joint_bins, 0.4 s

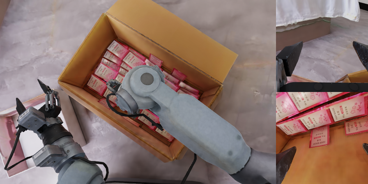R joints -38 81 -26 84 131 11 77, 338 124 152, -6 35 -94, -77 -61 -18, 101. L joints 94 -71 -10 -117 -18 -4 -67, 358 350 330, 73 64 -25, 66 -75 1, 78. Camera 302 -1 871, 10 8 -99, 1 -100 -8

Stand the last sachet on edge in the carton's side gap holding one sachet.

134 99 148 152 186 122 117 255 128 128 128 128 128 128 128 198
